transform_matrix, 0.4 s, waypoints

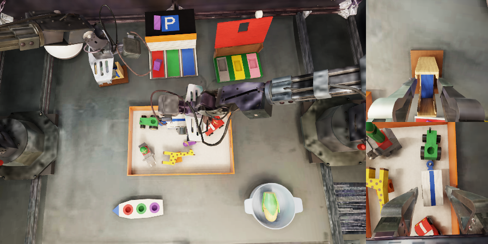R 49 -1 48, 1 50 -87, 100 -3 0, 53. L 220 212 41, 0 0 -100, 99 13 0, 33. Camera -108 -17 725, 22 1 -98, -4 -100 -2
right matrix: 0.026 1.000 0.009 0.049 0.866 -0.027 0.499 -0.001 0.499 -0.005 -0.866 0.048; gripper: 0.053
left matrix: -0.126 0.992 0.004 0.220 0.992 0.126 -0.004 0.212 -0.004 0.004 -1.000 0.041; gripper: 0.033

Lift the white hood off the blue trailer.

right matrix: 0.023 1.000 0.009 0.049 0.866 -0.024 0.499 0.001 0.500 -0.004 -0.866 0.046
left matrix: -0.127 0.992 0.005 0.220 0.992 0.127 -0.003 0.212 -0.004 0.005 -1.000 0.041
